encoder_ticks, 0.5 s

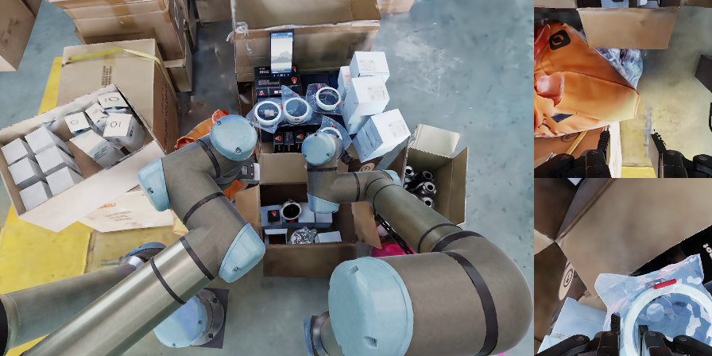R joints 98 -79 127 -167 -115 44, 537 -145 430, 50 -33 -80, 63 77 7, 16. L joints 43 -119 119 -79 -77 -144, 303 216 566, 3 29 -96, -99 -12 -7, 38. Camera 49 55 1268, 40 3 -92, 8 -100 1
3169,1148,3490,151,744,2548,16,2543,696,3398,1148,1175,404,38

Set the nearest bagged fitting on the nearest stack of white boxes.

3169,1127,3490,171,744,2549,0,2543,696,3398,1148,1175,404,38
